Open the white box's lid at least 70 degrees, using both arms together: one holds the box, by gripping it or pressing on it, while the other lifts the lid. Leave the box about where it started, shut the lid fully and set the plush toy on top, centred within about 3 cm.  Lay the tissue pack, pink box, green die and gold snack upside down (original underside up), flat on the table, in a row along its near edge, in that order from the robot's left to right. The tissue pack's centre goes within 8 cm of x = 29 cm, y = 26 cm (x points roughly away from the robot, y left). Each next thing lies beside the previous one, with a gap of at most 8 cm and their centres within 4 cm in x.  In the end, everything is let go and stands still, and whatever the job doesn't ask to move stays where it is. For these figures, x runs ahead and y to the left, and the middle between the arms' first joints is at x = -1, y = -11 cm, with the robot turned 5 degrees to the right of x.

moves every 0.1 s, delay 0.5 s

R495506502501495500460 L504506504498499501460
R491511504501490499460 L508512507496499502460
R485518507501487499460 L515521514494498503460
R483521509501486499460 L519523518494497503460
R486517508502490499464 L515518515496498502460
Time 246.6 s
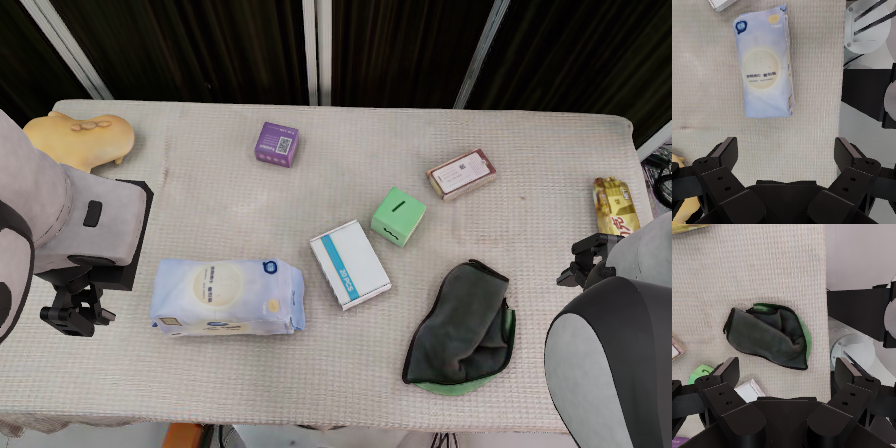C569 R568637273498600499487498401085e555551157 L442637287500600499492499400085e432551171

R486516507502490499473 L517516514496499502460
R484516507502487499482 L519517513495498502460
R484518508501488499491 L522519514495498502465
R484519508501488499500 L523518515495498502474
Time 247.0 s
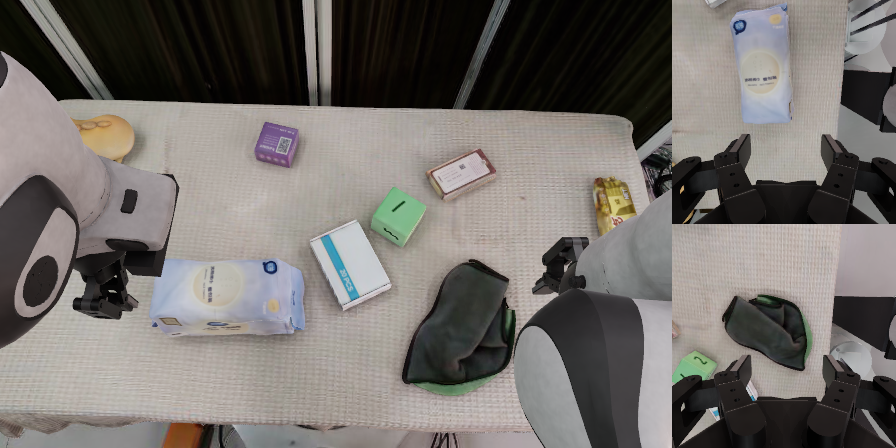C569 R563642275499600500503500400060e557551159 L446643290496600493495493400058e433547179

R484518509502487499500 L524515513495497502484
R485516507502489499500 L523514511495498502493
R484517507501488499500 L525516511495498503500
R483518509501486499500 L524516510495497503500
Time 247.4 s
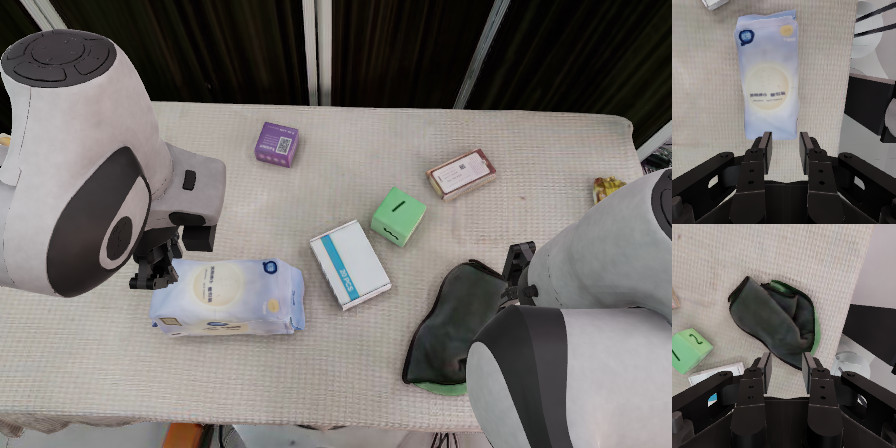C569 R556649278500600502521502402028e559549163 L454651295493599486497486401021e436544195

R485516508501489500500 L522512508496498503500
R485517508502488499500 L522514509495497503499
R483517509502485499500 L522515508494496503499
R485515506501490499500 L519512507496498502499
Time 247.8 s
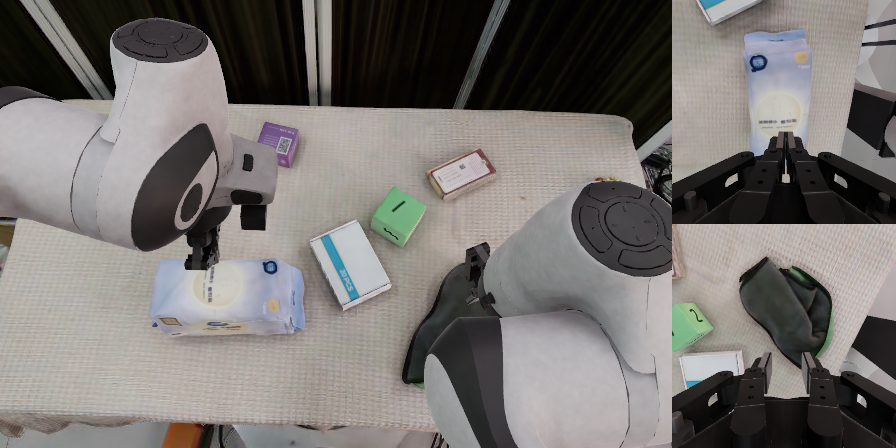C569 R549657282501600505541504409028e560546171 L464659301490597478502478402001e439544212

R486517507501489499500 L518514507496497503499
R486516509502484499500 L518515506495495503499
R479523509502482499500 L523523508493495503499
R480524510502482499500 L523526508494494503499
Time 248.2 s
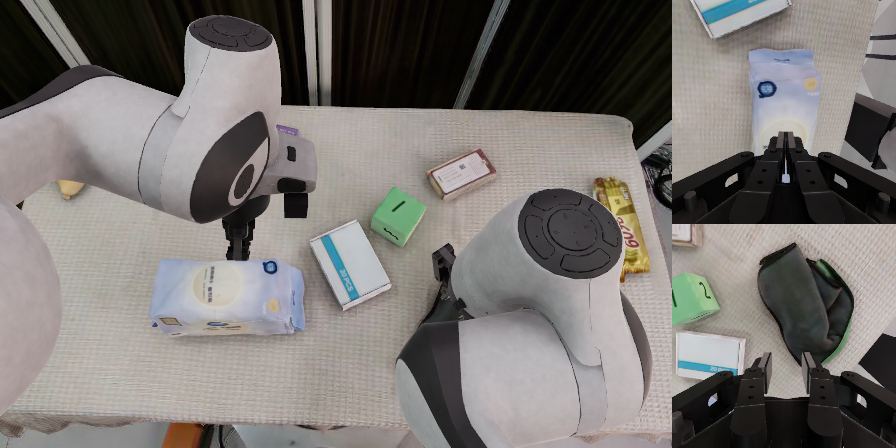C569 R542664285501600507559505420028e560544179 L474665304488595470507471405001e442546224

R483520510503482499500 L516522507496493503499
R484519509502482499500 L513519506498493503499
R485520507502482499500 L511520504501493502499
R486520508502482499500 L510522504503493501499
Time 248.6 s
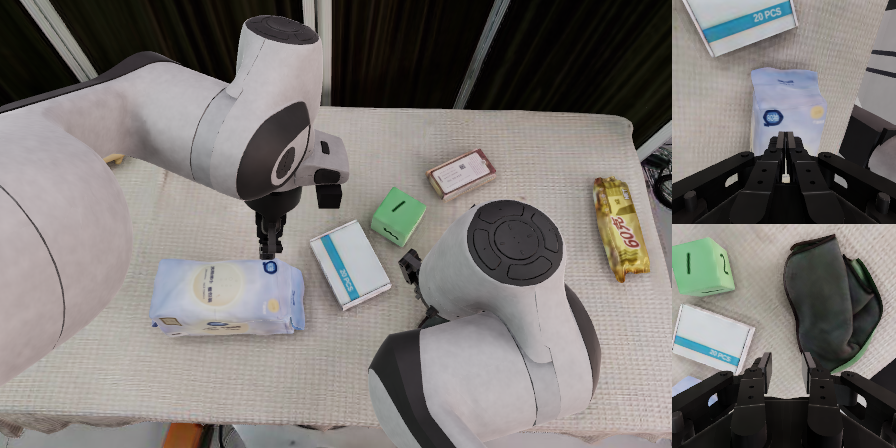C569 R535672288501600509576505435028e558543188 L483673306486592463514465408001e446551236

R489518507502482499500 L507519503505493500499
R490517506502482499500 L505518503505494499499
R492515505502482499500 L504517502506495499499
R494515504502482499500 L503516501507495499499
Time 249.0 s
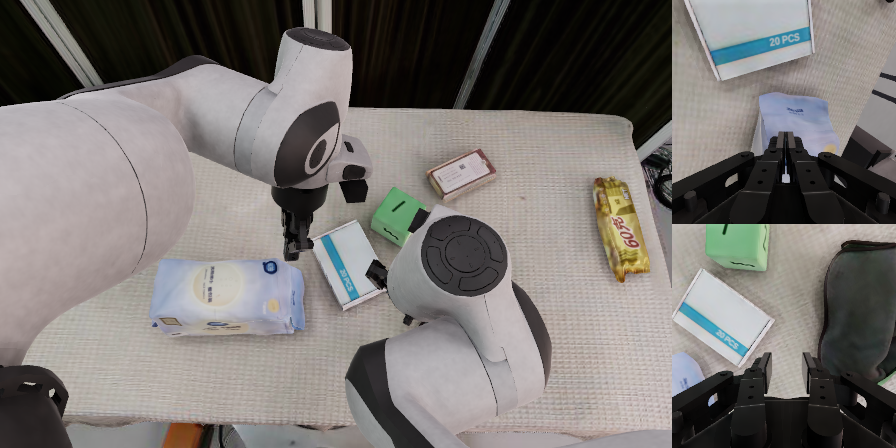C569 R529679291500599512589506455028e556544199 L488681308486590459524463411001e449556247

R496513503502482499500 L503513500508496499499
R496512503503482499500 L501511500508496499499
R497511503502483499500 L500509500508497499499
R498510501502484499500 L501508501507497499499
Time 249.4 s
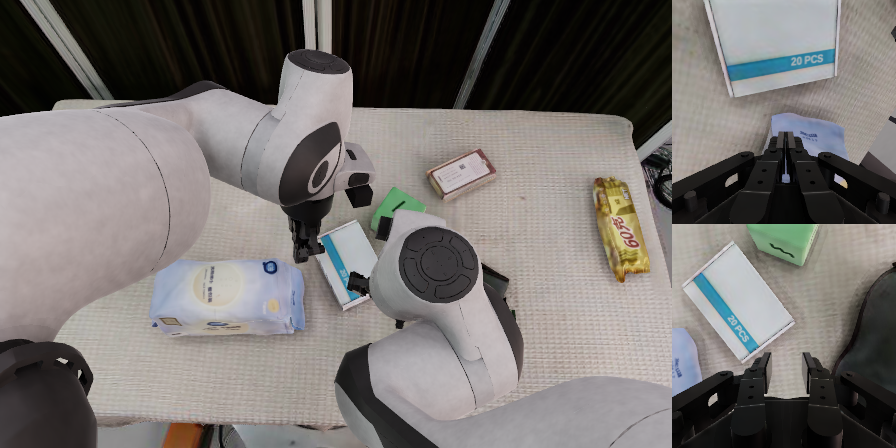C569 R523688294498599515599505486028e553545209 L491690310491593465533470411001e450558249

R499506501501490500500 L500505499505498499499
R499505501501490500500 L500504500504499499499
R499507501501487499500 L499505500506498499499
R499507501501489500500 L500506500505498499499
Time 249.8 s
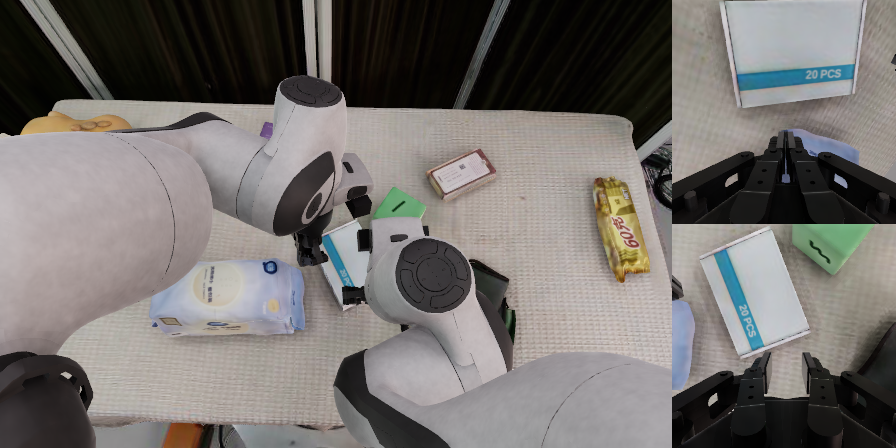C569 R522692294495598517599503510028e551547215 L492694310494596474538478410001e450557248

R500507501501492500500 L500506498504499500499
R500505501501492500500 L500504501504499500499
R499504500501495500500 L500503501
R500502500 L499501499
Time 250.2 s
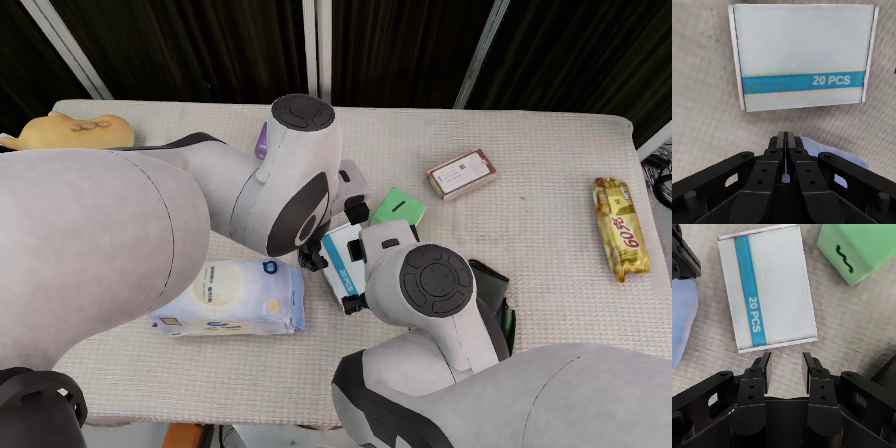C569 R521695295493598518595501532028e551548218 L492697311497598483541485410001e450556246

L500499500
hold
hold
hold
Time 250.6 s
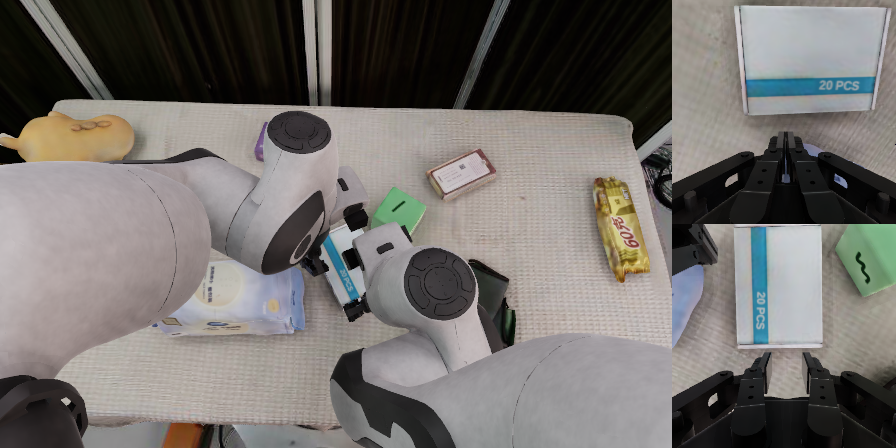C569 R521697295491598519591500542028e550549221 L492699310498599488542490410001e450556245

hold
hold
hold
hold
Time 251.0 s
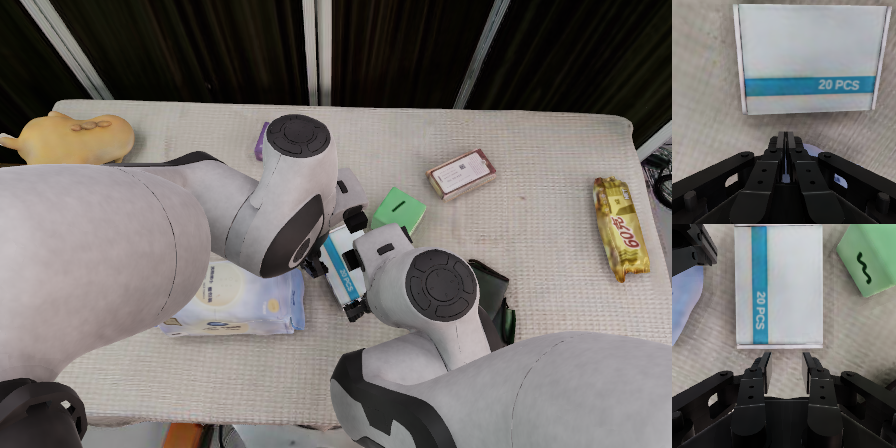C569 R521697295491598519591500542028e550549221 L492699310498599488542490410001e450556245

hold
R501502502 L501503501
R501505503 L502506502
R501508504 L504509503500499500499
R500509505 L505509504
R500506504 L504506503
R499505502500499499500 L502505502
R500506501 L501506501
R499507501 L501507501
R500507502 L501507501
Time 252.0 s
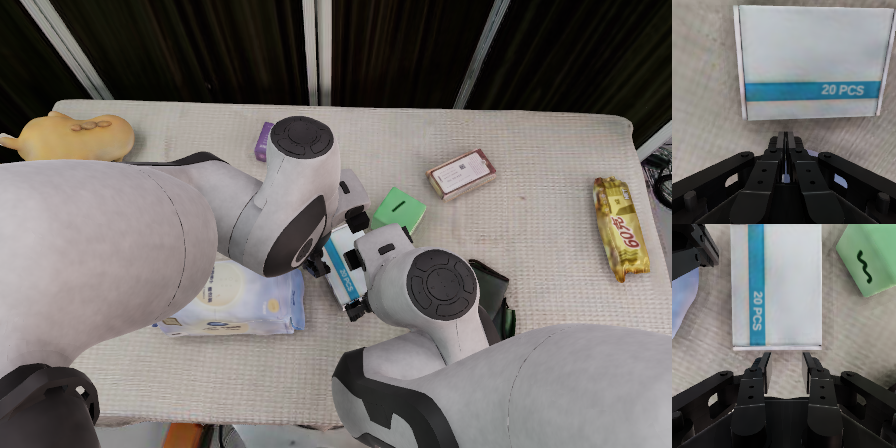C569 R521699296491598519591500542028e550550223 L493701311498599488542490410001e451557247

R500506502 L501506501
R500505501 L501504501
R500505501 L501502501
R500505501
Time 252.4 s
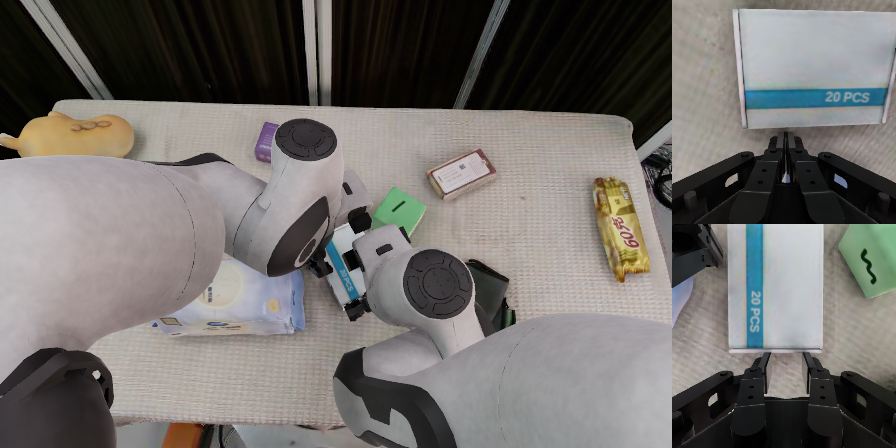C569 R521701296491598519590500543028e549551226 L494704311498599488542490410001e452558249

R500505501
R500505501
R500505501
R500505501
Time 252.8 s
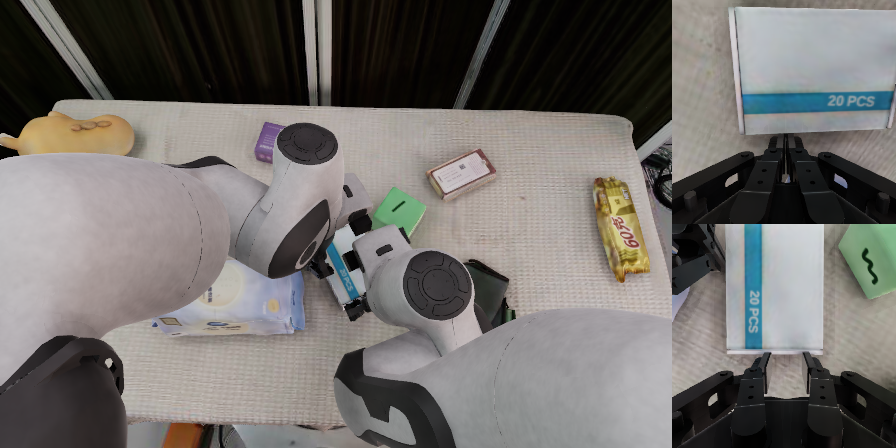C569 R521702296491598519590500543028e549551227 L494705311498599488542490410001e452559250

R500505501
R500506500 L502500501500499500499
R500507499 L505500503
R500507499 L505500502
R500507499 L502499501
R500507499 L503498501
R500507499 L503496501
R500507499 L503493501
R500507499 L504490501
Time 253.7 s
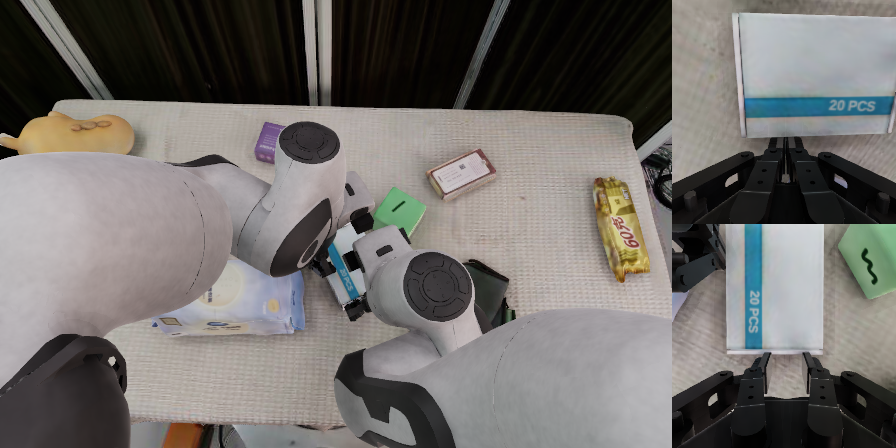C569 R521702296491598520590500543028e549551227 L495705312498599488543490410001e453559251

R500507499 L504488501
R500507499 L504489501
R500507499 L505488502
R500507499 L505487502
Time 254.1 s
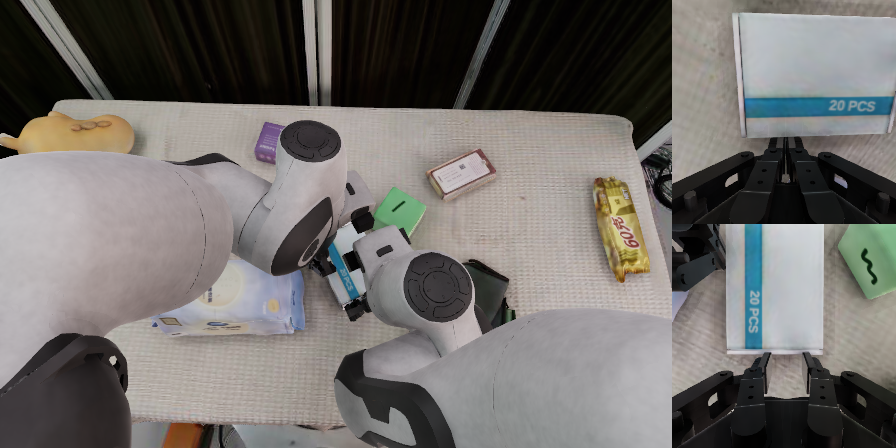C569 R521702296491598520591500542028e549551227 L495705312497599488543490410001e453559250

R500507499 L506485502500500497499
R500507498 L506485502500500495499
R500507498 L507485502500500492499
R500507498 L507486502501500491499
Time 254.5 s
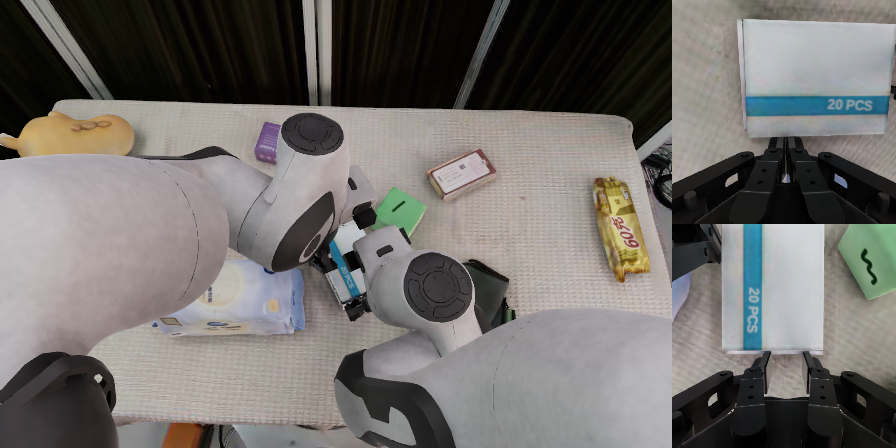C569 R521702296491598520591500542028e549551227 L495701312497599488543490410001e452558248

R500507498 L508485503501500491499
R500507498 L509485503501500491499
R500507498 L511485504501500491499
R500507498 L512485504501501491499
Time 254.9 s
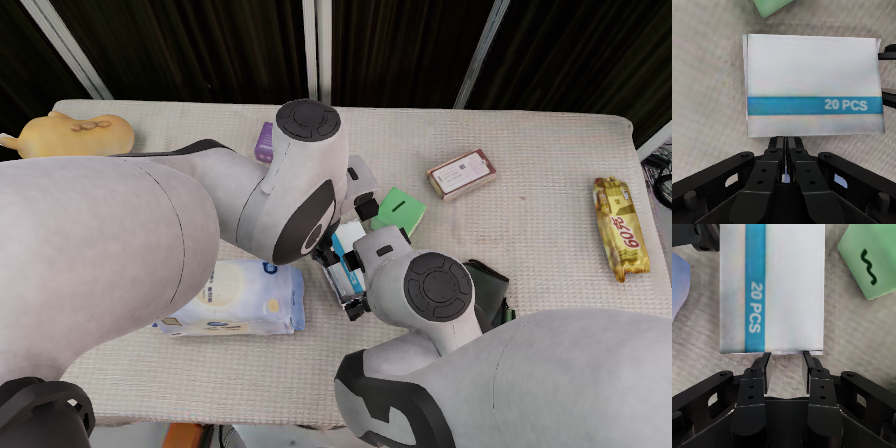C569 R521702297491598520591500542028e549551227 L497695313501599488543488410001e451556245

R500507498 L514487505499501494499
R500507498 L516487507497500497499
R500507498 L516489508496501498499
R500507498 L514492507497501499499
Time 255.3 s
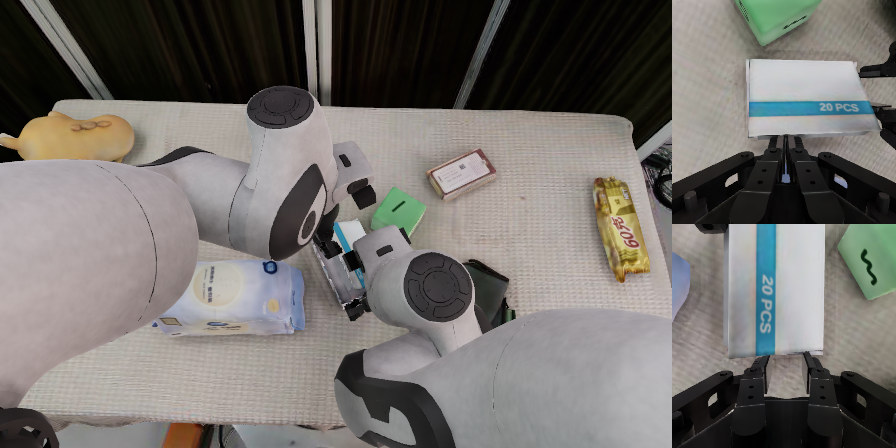C569 R521702297491598520591500542028e549551227 L501690315514598489541485410001e448554243

R500507498 L511496505498500499499
R500507498 L508497503
R500507498 L507497503499500499499
R500507498 L506498503
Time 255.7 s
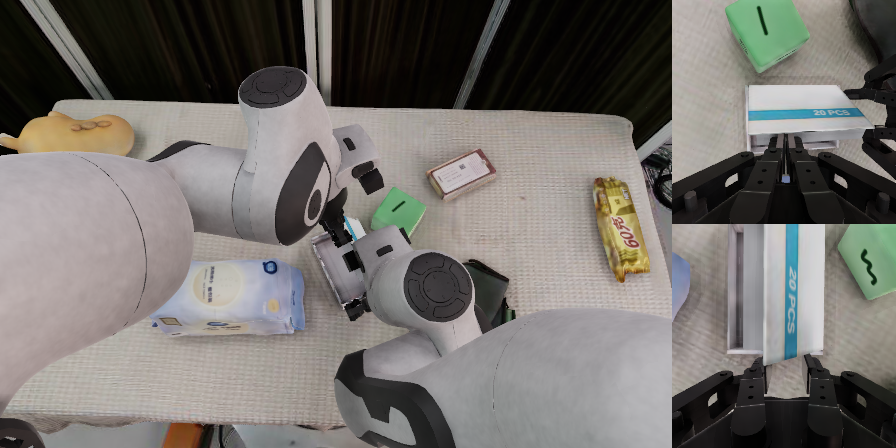C569 R521702297491598520591500542028e549551227 L507683318521597487539480410001e448554243

R500507498 L507498503
R500507498 L507498503498500500499
R500507498 L507498503
R500507498 L506498503
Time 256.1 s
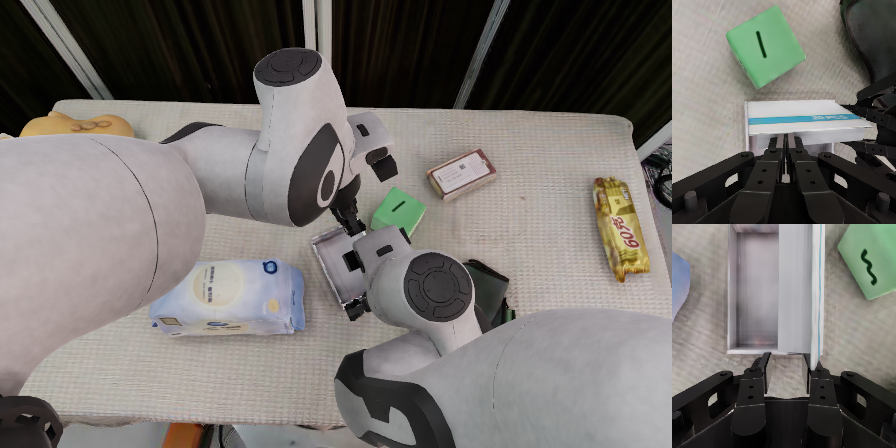C569 R521702297491598520591500542028e549551227 L511682320522596486539478411001e449555245

R500507498 L503499501
R500507498
R500507498
R500507498
